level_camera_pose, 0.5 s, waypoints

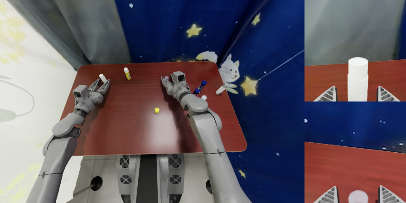R 83 536 428, -24 47 85, 96 0 28, 51. L -312 522 397, 16 26 95, 99 -1 -16, 50. Base. Camera 563, -2 90 43, 100 2 0
R521634357476547585596500528051 L422631349516526595599499484050 B500500500

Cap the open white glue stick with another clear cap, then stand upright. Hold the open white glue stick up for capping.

R521634357476547585596500528049 L422630350516526595599500484049
